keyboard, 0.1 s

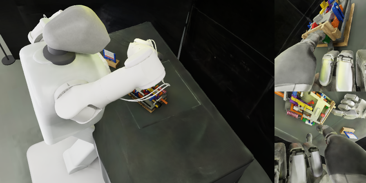R 72 1012 917, -3 99 -11, -86 -8 -50, 24, tips -48 -79 197, -45 -110 197, -27 -77 97, -8 -80 92, 11 -86 81. L -25 1173 935, 90 7 -42, -10 100 -3, 16, tips -45 81 193, -45 104 192, -27 78 98, -5 79 94, 13 85 84. Camera 1223, 1 80 61, 100 -1 0

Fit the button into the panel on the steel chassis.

R> z3 L> a4 w3 z2
